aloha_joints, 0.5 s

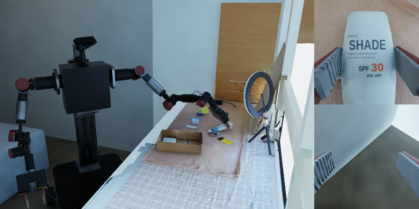R joints 112 -78 -86 -76 17 53 -8, 607 -390 -91, 74 2 -68, 0 -100 -3, 70. L joints -119 -53 86 -68 3 89 -65, 464 872 40, 4 57 -82, 100 -9 -1, 53. Torso joints 441. Base. Head 28 46. Camera 1875 -318 843, -85 40 -34, 42 91 0
[-2.081, -0.928, 1.494, -1.182, 0.046, 1.553, -1.126, 0.76, 1.958, -1.365, -1.497, -1.334, 0.300, 0.919, -0.147, 1.00, 0.441, 0.000, 0.000, 0.000, 0.489, 0.801]

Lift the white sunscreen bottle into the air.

[-2.098, -0.922, 1.494, -1.200, 0.040, 1.585, -1.112, 0.18, 1.958, -1.365, -1.497, -1.334, 0.300, 0.919, -0.147, 1.00, 0.441, 0.000, 0.000, 0.000, 0.488, 0.801]
